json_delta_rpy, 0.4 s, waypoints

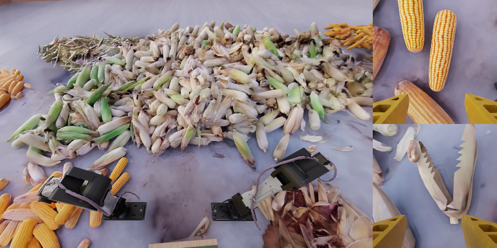R 237 -724 133, 46 -63 -62, -89 -27 -37, 56. L 93 419 149, 38 -18 -91, -40 -92 2, 55. Camera -126 -64 943, 63 3 -77, 1 -100 -3

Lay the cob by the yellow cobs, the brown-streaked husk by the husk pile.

{"done": true}
